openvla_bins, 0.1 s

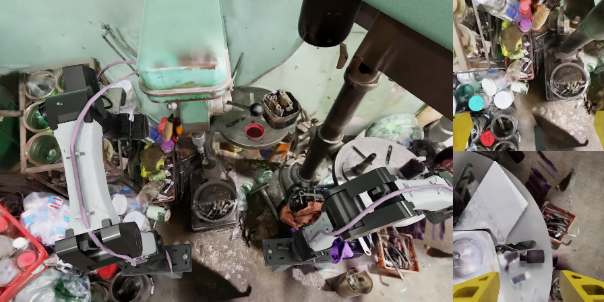R 592 157 748, 49 26 83, 39 78 -48, 46. L -279 -54 683, -2 7 100, 100 -6 2, 94. Camera 1245, 0 -52 -85

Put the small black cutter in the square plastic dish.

129 129 131 128 128 128 126 128 128 128 128 128 128 255
